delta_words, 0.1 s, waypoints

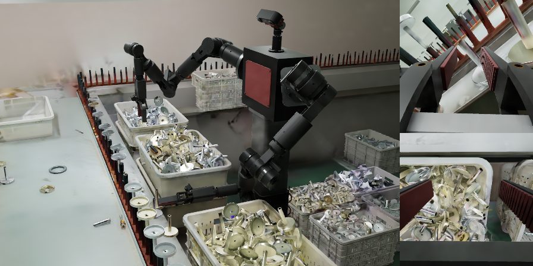R -296 711 2148, 2 100 2, -34 -1 94, 86. L -156 878 1583, -96 5 -26, -16 67 73, 34. Camera 935, 0 34 94, 100 0 0

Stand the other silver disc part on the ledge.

R right 0 L up 4 near 2 tipnear 17 cw 1 tipright 5 open 1
